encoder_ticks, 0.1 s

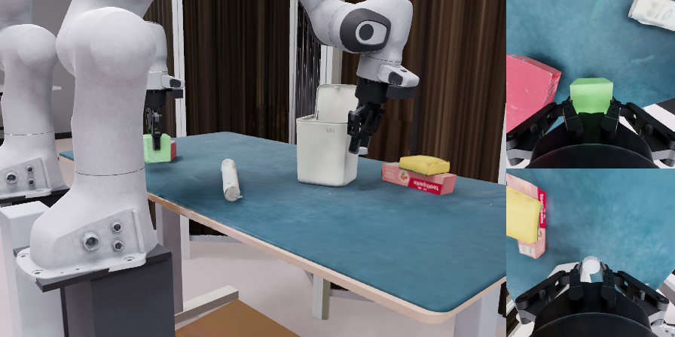R joints -6 22 -1 -114 15 131 16, 591 -275 121, -4 20 -98, -98 -21 0, 37. L joints 6 -9 -7 -169 -2 160 -25, 332 252 77, 1 1 -100, -32 -95 -1, 59. Camera -300 -1021 324, 60 77 -22, 79 -61 0
1985,2302,2042,751,2223,3541,2234,37,2122,1941,1967,128,2027,3865,1765,59

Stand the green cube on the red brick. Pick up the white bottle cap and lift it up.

1990,2208,2039,675,2226,3532,2280,0,2118,1883,1994,129,2012,3803,1827,19
